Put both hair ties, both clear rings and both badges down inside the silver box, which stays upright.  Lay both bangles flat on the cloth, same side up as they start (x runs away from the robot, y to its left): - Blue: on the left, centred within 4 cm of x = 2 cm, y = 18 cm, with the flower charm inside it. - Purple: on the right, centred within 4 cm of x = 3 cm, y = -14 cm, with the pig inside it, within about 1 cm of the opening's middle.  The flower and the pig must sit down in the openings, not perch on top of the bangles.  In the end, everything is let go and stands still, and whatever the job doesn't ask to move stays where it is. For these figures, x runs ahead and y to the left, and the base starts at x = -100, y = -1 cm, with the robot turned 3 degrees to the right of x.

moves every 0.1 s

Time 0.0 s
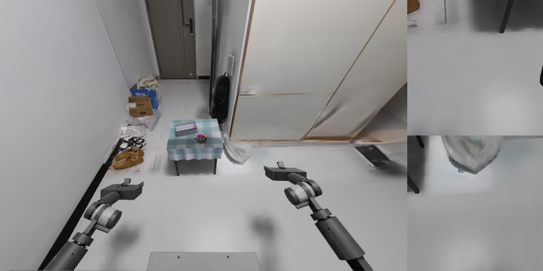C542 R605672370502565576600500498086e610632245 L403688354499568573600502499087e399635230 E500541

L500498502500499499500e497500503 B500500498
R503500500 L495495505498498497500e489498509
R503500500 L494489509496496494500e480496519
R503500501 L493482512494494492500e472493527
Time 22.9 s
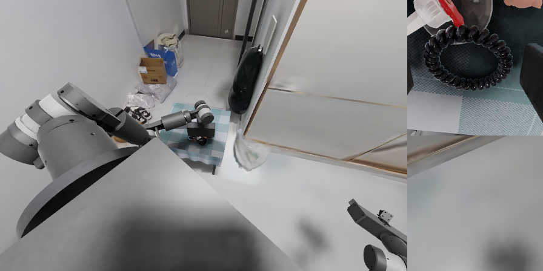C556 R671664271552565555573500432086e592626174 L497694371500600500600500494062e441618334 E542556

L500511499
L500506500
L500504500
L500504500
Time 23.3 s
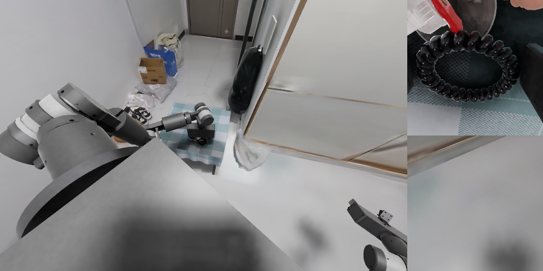C556 R671664271552565555573500432086e592626174 L497696371500600500600500495062e441618334 E542556

L500502500500500500495
L500501500500500500495
L500500500500500500490
L500500500500500500490
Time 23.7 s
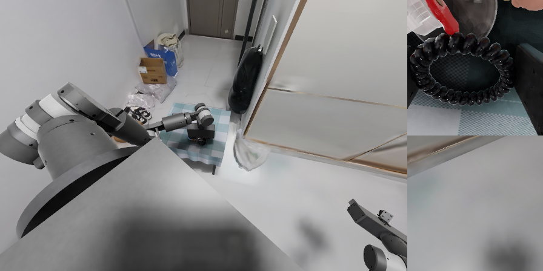C556 R671664271552565555573500432086e592626174 L497697371500600500600500495052e441618334 E542556

L500501500500500500490
L500500500500500500490
L500500500500500500490
L500500500500500500495
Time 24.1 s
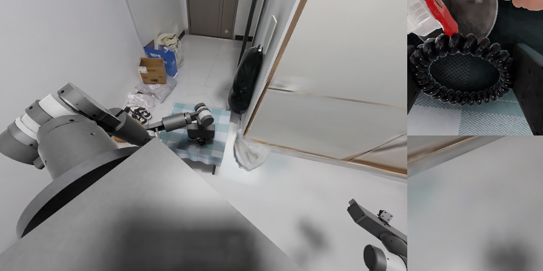C556 R671664271552565555573500432086e592626174 L497697371500600500600500495049e441618334 E542556

L500500500500500500495
L500494500500500500495
L500488500500500500505
L500487500
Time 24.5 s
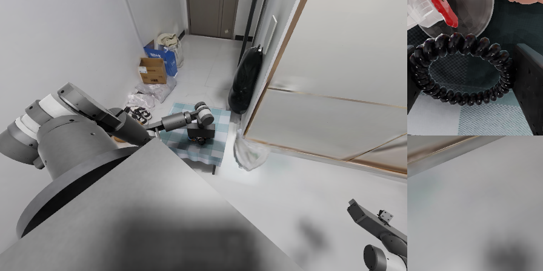C556 R671664271552565555573500432086e592626174 L497694370500600500600500494049e441618334 E542556

L500487500
L500486500
L500487500
L500494500
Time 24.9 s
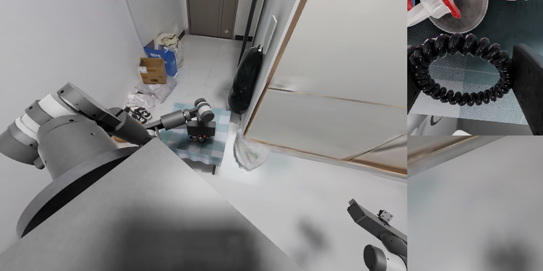C556 R671664271552565555573500432086e592626174 L497689370500600500600500494049e441618334 E542556

hold
hold
hold
L490496511e494497505
L464484538e479490518
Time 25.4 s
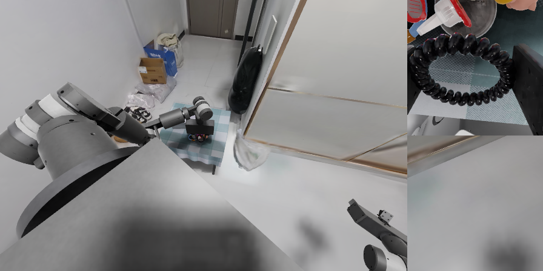C556 R671664271552565555573500432086e592626174 L493687375500600499600500494049e438616337 E542556

L439466564502500500500e464481529
L430451573505501500500e458474532
L437448564506501499500e462473527
L459462541504501498500e475481517
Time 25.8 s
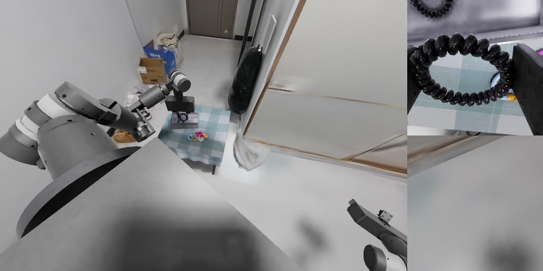C556 R671664271552565555573500432086e592626174 L466668402501600506600499492049e423608348 E542556

L484484516e490492506
L498497502
hold
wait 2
L500507504501499499500e503503497
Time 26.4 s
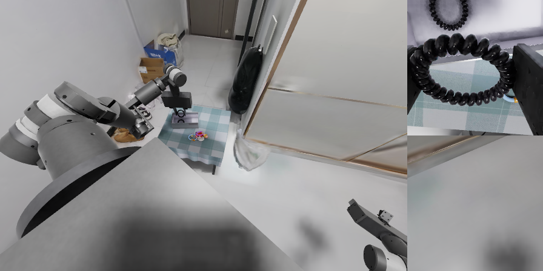C556 R671664271552565555573500432086e592626174 L464666405502600507600498492049e422607348 E542556

L499525514503499498500e508511489
L494545519504500497500e514518481
L488557514504501499500e517521476
L485556504503501501500e516518477
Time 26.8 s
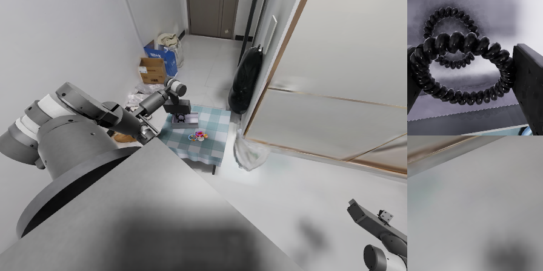C556 R671664271552565555573500432086e592626174 L461685411505599513599496490049e427613342 E542556

L488539498e510511484
L496516498e504504494
L500502500
hold
